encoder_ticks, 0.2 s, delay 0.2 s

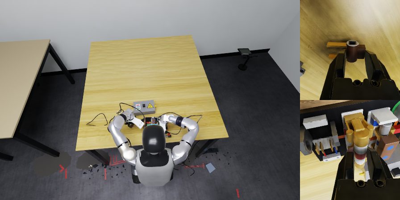R joints -93 -53 86 -5 -26 -17 51, 309 -44 58, 33 24 -91, 2 96 27, 17. L joints -113 52 -127 17 -30 -7 -59, 293 164 33, -8 5 -100, -83 56 10, 28. Camera -199 20 1181, 53 -1 -85, -3 -100 -1
993,1450,3023,1990,1757,1858,2624,17,765,2635,603,2247,1707,1972,1372,28

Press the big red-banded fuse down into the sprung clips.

996,1452,3027,1991,1756,1859,2624,1,765,2635,603,2247,1707,1972,1372,15
